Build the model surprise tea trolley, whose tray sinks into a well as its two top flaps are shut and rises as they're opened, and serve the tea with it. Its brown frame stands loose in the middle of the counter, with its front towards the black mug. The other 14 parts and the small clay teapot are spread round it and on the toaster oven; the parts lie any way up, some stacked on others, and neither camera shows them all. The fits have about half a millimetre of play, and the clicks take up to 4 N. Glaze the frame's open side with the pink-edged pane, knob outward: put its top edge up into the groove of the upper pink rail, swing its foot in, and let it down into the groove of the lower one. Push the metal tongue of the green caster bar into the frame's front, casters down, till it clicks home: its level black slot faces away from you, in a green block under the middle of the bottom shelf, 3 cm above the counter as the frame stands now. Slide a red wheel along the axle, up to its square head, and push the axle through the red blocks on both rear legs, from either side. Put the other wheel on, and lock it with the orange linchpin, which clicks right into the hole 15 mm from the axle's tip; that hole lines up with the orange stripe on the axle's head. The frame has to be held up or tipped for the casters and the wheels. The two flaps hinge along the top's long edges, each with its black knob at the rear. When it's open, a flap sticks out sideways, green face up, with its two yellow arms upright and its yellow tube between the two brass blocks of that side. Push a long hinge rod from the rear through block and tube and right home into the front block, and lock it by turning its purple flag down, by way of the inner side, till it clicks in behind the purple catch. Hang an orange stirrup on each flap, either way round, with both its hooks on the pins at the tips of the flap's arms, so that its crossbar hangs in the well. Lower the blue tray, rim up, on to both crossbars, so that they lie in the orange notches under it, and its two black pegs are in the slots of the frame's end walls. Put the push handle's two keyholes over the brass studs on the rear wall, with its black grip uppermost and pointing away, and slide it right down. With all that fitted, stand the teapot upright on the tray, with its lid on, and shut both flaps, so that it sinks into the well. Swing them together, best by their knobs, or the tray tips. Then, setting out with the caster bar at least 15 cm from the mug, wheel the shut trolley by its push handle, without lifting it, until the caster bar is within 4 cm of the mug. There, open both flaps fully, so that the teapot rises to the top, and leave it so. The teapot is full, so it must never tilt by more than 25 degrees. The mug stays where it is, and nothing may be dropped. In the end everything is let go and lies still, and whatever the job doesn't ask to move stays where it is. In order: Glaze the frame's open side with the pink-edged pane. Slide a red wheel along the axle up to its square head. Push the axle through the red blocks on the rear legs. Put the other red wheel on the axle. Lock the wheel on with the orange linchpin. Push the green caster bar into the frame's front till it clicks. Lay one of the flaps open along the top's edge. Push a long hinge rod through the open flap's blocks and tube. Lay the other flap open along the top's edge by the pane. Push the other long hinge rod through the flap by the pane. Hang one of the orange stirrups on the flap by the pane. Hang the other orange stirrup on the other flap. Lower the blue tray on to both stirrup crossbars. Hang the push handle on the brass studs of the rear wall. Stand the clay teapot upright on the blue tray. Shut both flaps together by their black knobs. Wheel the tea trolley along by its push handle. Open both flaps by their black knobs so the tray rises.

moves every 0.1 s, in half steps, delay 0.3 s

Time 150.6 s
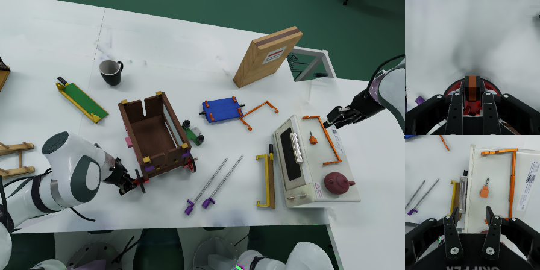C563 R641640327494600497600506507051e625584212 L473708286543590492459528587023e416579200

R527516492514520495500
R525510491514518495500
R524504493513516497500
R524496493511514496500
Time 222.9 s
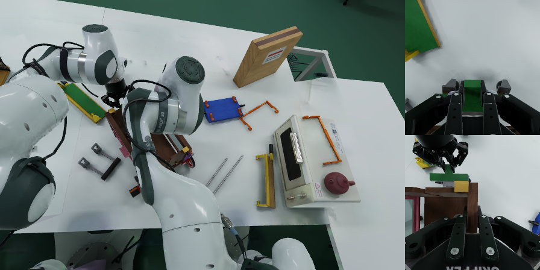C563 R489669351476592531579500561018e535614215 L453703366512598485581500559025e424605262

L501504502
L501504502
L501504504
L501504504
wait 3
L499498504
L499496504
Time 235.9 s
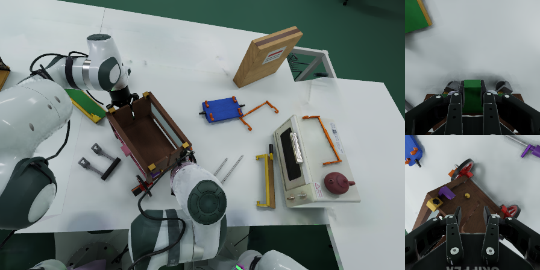C563 R511670294492589545475541412043e544645152 L458708358517596477580501561025e424606262

R505580487499548529500e531504472
R505580487499548529500
R499586485497546530500
R498586489495544530500e520490486
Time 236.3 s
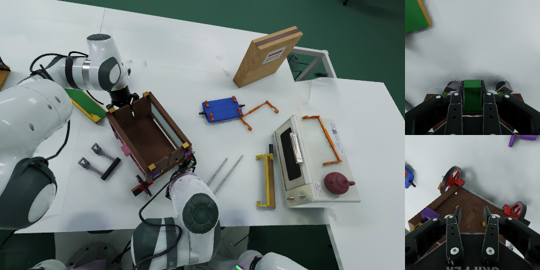C563 R512682293494588548446537424043e547648148 L458708358517596477580501561025e424606262

R500562492497532522500e516480492
R494556499496518516500
R486550499495506513500
R483550502493502513500
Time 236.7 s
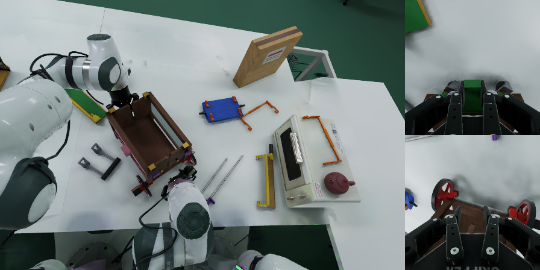C563 R513693293496586550427532439043e549650146 L458708358517596477580501560025e424606262

R485546505493500511500e492462515
R486540505494500509500e492462517
R485536505494500509500
R481532502491500510500
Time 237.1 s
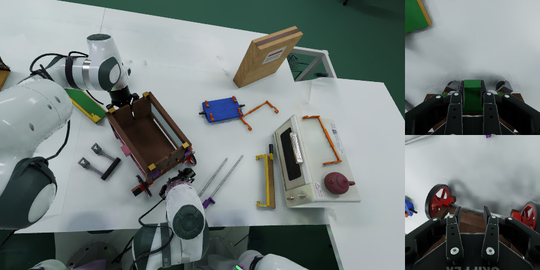C563 R512698294496586551425531442043e549650146 L458708358517596477580501560025e424606262

R481530502491500510500
R481528502494498509500
R483528502494498509500
R486524499494498507500
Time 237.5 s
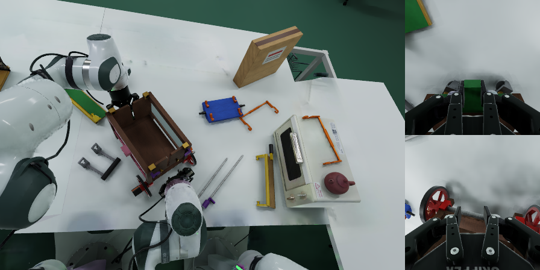C563 R511702295496586551425531442043e547648148 L458708358517596477580501560025e424606262

R488518497494498507500
R489512495494498507500
R489510495494498509500
R489510493494498509500
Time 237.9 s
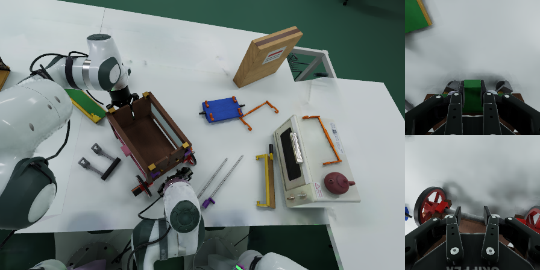C563 R510705296496586550424530442043e546648149 L458708358517596477580501560025e424606262

R491510494494498507500
R495506497
R499504498
hold
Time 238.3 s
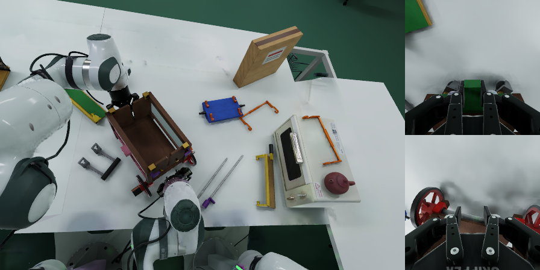C563 R509706296494587549423527442043e546647150 L458708358517596477580501560025e424606262

hold
hold
hold
hold
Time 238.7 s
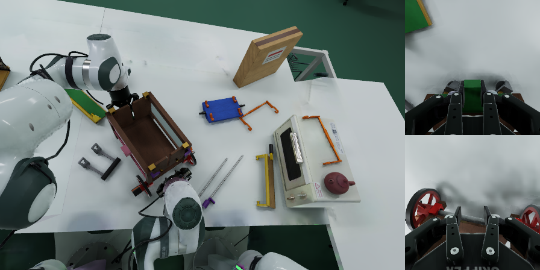C563 R508706296492588547423525441043e546645150 L458708358517596477580501560025e424606262

R498498508 L495500503501498502490
R492498515 L492498508503498503490
R490498518 L487498513505496505490
R485500521 L483496519507496506490
R486500517 L487500513501496502490
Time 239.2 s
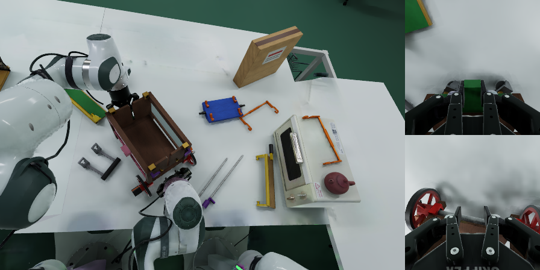C563 R508706296492588548424525441043e545645150 L458708358517596477580501560025e424606262

R489500512 L492504508495496497490
R490498508 L497504505491496494490
R490498506 L503506503488498491490
R490496506 L510508502488500491490
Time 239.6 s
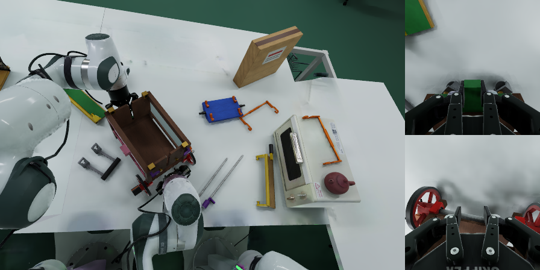C563 R508706298492588548424525441043e544645152 L457708359517596477579501561025e424606262

R492496506502498500500 L516510502488500491490
R492494506 L520510501490500491490
R490494506 L523510497491500494490
R490494506 L521510497493500494490
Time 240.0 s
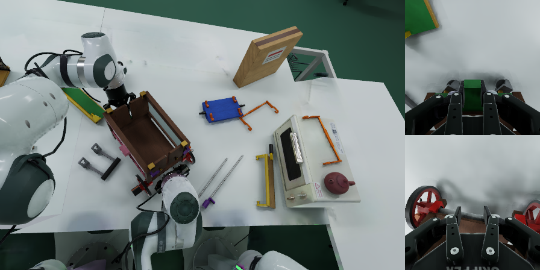C563 R506706299492587548424526441043e543645153 L456708358520594472579501562025e423607264

R490494508 L522510495493500496490
R490494508 L522510495497500497490
R490494508 L521508497498500500490
R493496503 L519506498503500503490
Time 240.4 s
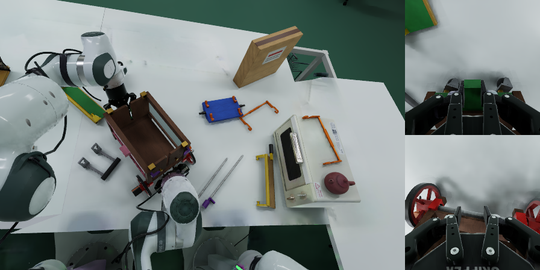C563 R506706299492587548424526440043e543645153 L457708358521593471579502562025e422608265

R498500500 L516504502507500506490
R500502498 L516502504509500506490
L512504501509500506490
L510504500507500506490
L509504498505498505490
L509504498505498505490
L509504498505498505490
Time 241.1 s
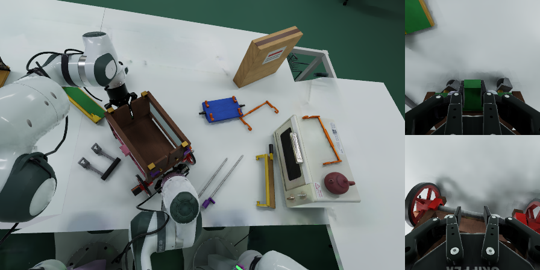C563 R506706299492587548424526440043e543645153 L457708358520594473579501561025e423608264

L509504498505498505490
L509504496
L507504496
L506502493
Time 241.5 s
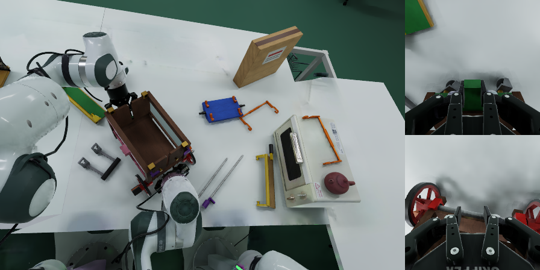C563 R506706299491587548424526440043e543645153 L457708359519595474580501561025e423607264

L506502493
L506502493
L505502495
L503502495
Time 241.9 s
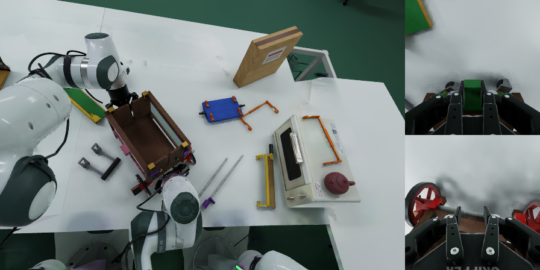C563 R506706299491587548424526440043e543645153 L458708359518595476579501561025e424606263

L503502497
L503502497
L503502497
L503502497
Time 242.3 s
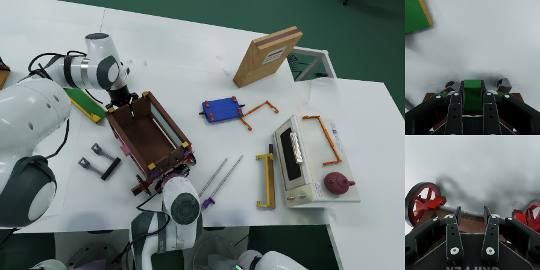C563 R507706299491587548424526440043e543645153 L458708359518595476579501562025e424606263

L503502497
L503502497
L503502497
L503502497
L503502497
R495496503 L506500493
R495492503502500500500 L507498489
R492490506 L511498486496500499490
R490488508 L514498483
R487486511503500503500 L517498479495502497490
R485486513 L520498476493502496490
R485486513 L521500474491502494490
R485486513 L521502474488502491490
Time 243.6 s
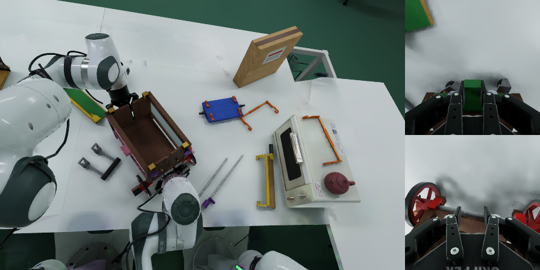C563 R507706299491587548424526440043e543645153 L458708358518595476578501562025e424606263

R485486513 L520498476495502497490
R485486513 L520496476500502502490
R485486513 L520498476496502499490
R485486513 L520498476493502496490
R485486513 L520498476491504494490
R485486513 L520498476491504494490
R485486513 L520498476491504494490
R485486513 L520498476491504494490
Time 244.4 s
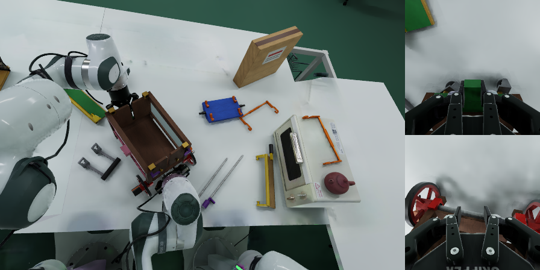C563 R507706299491587548424526440043e543645152 L458708358517596477578502562025e424606262

R485486513 L520498476491504494490
R485486513 L520498476491504494490
R485486513 L520498476491504494490
R485486513 L520498476491504494490
R485486513 L520498476491504494490
R485486513 L520498476491504494490
R485486513 L520498476491504494490
R485486513 L520498476491504494490
R485486513 L520498476491504494490
R487488509 L517498479493502494490
R490490508 L512498484495502497490
R493492504502500500500 L509498488
R497494503 L504498493498500500490
R500496500 L501498496
R500496498 L499498498
R500496500
R500496500
R500496500
R500496500
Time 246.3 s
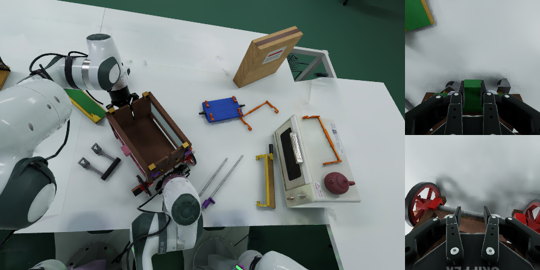C563 R507706299491587549424526440043e543645152 L458708358517596477578502562025e424606262

R500496500
R500496500
R500496502
R500496502
R498496501
R498496501
R498496501
R498496501
R500496502
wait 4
L501498504
L501498504
L501498504
L501498504
L501498504
L501498504
L501500504
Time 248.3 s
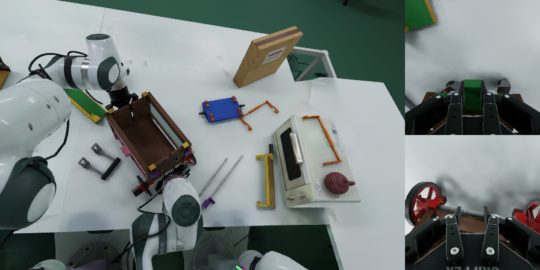C563 R507705299491586549424526440043e544646152 L458708358517595475578503563025e424606262

L501500504
L501500504
L501500504502502500524
L501500504502500500524
L501500504502500500524
L499502504502500500516
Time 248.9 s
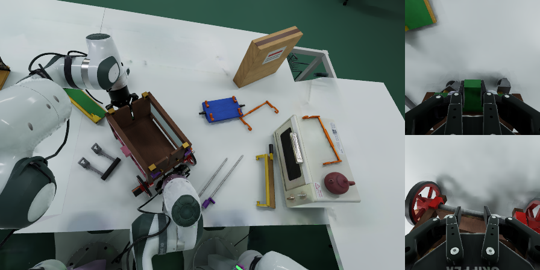C563 R507705299491586549424526440043e544646152 L458708358517595475578503562025e424606262

L496510501
L494514499
R502504499 L494514499
R502504499 L494514499
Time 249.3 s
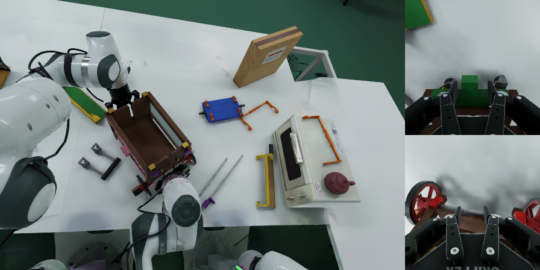C563 R507705299491586550424526440043e544646152 L459706358517595476579502562049e424606262

R502504499 L494512499
R502504499 L495510503
R500504498 L497506505
R500504498 L499504506
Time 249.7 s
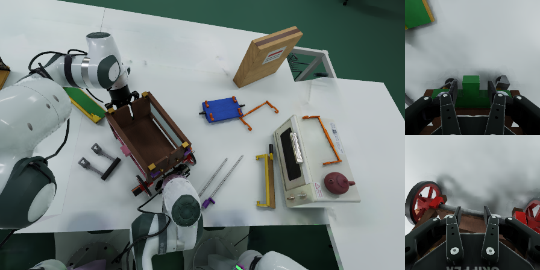C563 R507705299491586550424526441043e544646152 L458707357517595475579502562049e424606262

R518468476495498497500 L493476511
R538432453493498494500 L490448516
R538388453493484486500 L485422521
R531362458492472482500 L483402521
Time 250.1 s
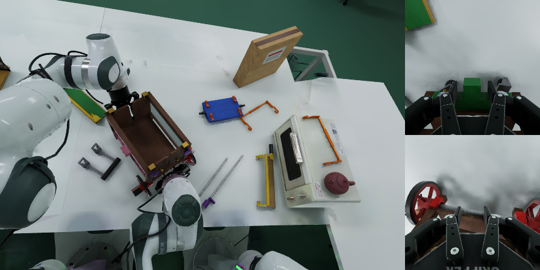C563 R507704299491587549424526440043e544645151 L458708358517595476578502562049e424606262

R523372471491466479500 L485422511
R519390482489464479500 L487448503
R516406492488466481500 L491474496
R510438494489474485500 L494488492497500505500
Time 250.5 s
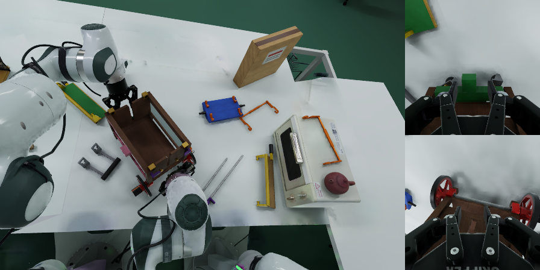C563 R511688295494588548431531435043e548642149 L457699362518596478578500562049e423605262

R511438498489474487500 L494490492497500505500
R515434499487472485500 L495492495
R520420501488470483500 L497492497
R515436499489476487500 L499494498
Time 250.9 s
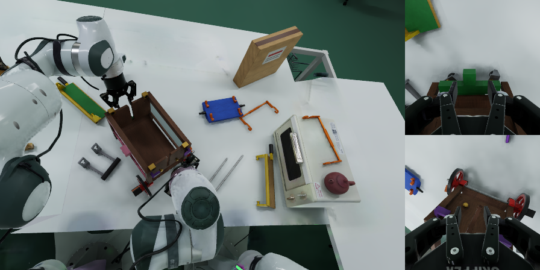C563 R513672293495589545445535424043e549635151 L456695362518596477578500562049e422605262

R518436500486474489500e519424531
R522434501487472487500e523420532
R528422503485468484500
R520438501486474489500
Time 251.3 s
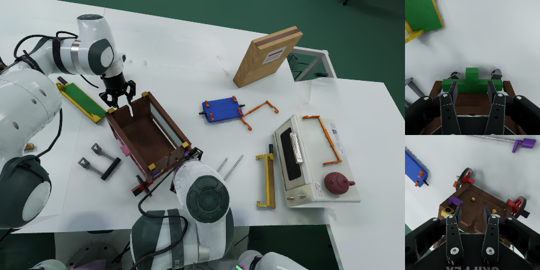C563 R515662294497590543455537419043e550630153 L456694362517596477578501562049e422605262

R526438504486474489500
R532436505484472488500
R540428505485468484500
R532444505486474489500
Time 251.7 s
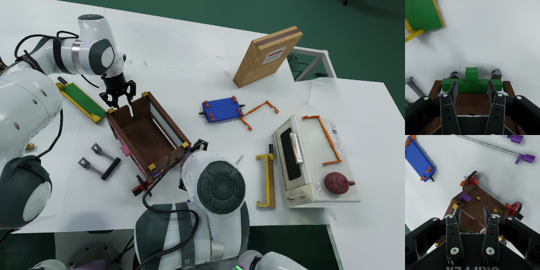C563 R519651294499591540468538413043e552623156 L456694361516596477578502562049e422605262

R535444506486472489500
R543442508484470488500
R553434509485466486500
R541448508486474490500
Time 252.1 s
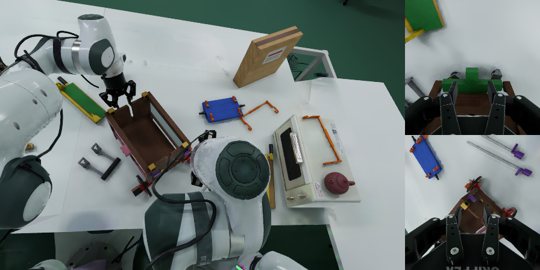C563 R525639294500593537482536409043e554615160 L456694361516596477578502562049e422605262

R549452510486472490500
R557454511484470488500
R569448512485466486500
R553460511486474490500
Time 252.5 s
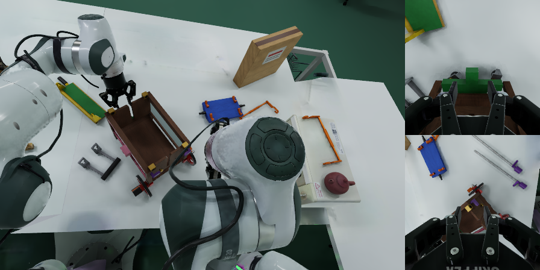C563 R531630295501594534496534406043e557609163 L456694361516596477578502562049e422605262

R559464512486472490500
R567470514486470489500
R581468515485466486500
R563478511486472490500
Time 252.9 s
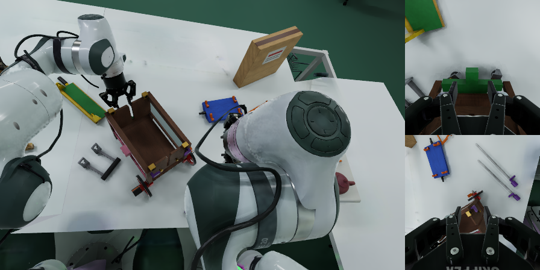C563 R540622296502595531509530405043e561604167 L456694361516596477578502562049e422605262

R567486512486470490500
R575492514486468490500
R587496514484464488500
R567500512486472490500
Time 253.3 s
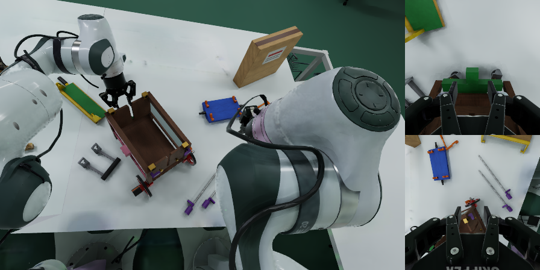C563 R551617298504596528522526406043e564600170 L456694361516596477578502562049e422605262

R567510512485470492500
R571520513484468490500
R584526512484464490500
R566528509485470492500
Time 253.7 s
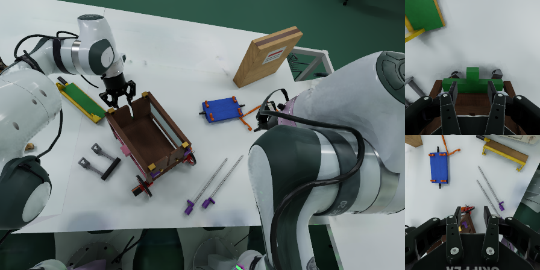C563 R561615300506597525534522408043e567597173 L456694361516596476578502562049e422605262

R566540509485470492500
R568552510486466490500
R577562512484464490500
R561554512487470493500
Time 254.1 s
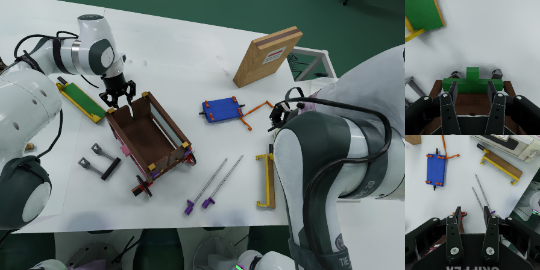C563 R573616301507597522546517413043e570594175 L456694361516596476578502562049e422605262

R560564516489470493500
R559572518490466491500
R566582518488462489500
R550570514492470492500
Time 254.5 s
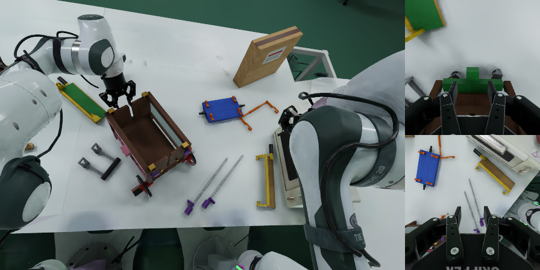C563 R584621302507598516558509419043e573592177 L456694361516596476578502562049e422605262

R546578513490468491500
R546584513490466491500
R550596514488462491500
R538582511489470493500
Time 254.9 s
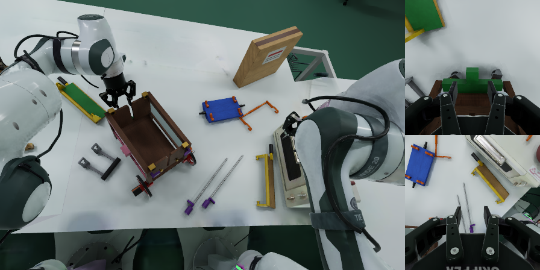C563 R592629303509599514568504427043e576590178 L456694361516596477578502562049e422605262

R535588510489468493500
R533592510489466493500
R537604511488462491500
R529588509489468493500
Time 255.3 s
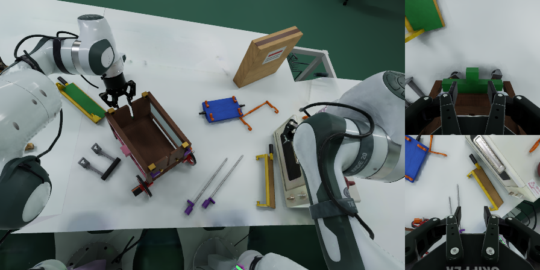C563 R598638304510599511576499435043e577589179 L456694361516596477578502562049e422605262

R525594508489468493500
R521598507489464493500
R523608506487460493500
R516592504489468493500
